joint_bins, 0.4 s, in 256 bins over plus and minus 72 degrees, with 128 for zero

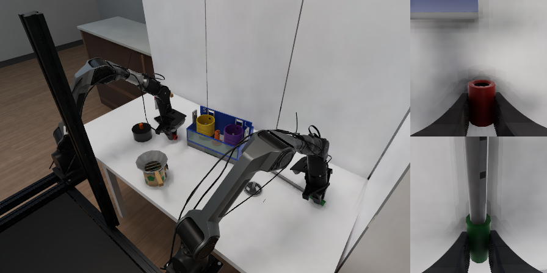R joints -15 135 -102 -20 56 -85, 446 -494 22, 1 -30 -96, 99 -16 6, 20. L joints -16 121 -78 -11 46 74, 381 154 23, 2 -17 -99, -99 -12 0, 23. Camera -252 -534 764, 61 48 -63, 62 -78 0

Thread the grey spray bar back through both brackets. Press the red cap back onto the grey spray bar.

125 120 113 141 120 100 0 134 107 120 113 142 130 0
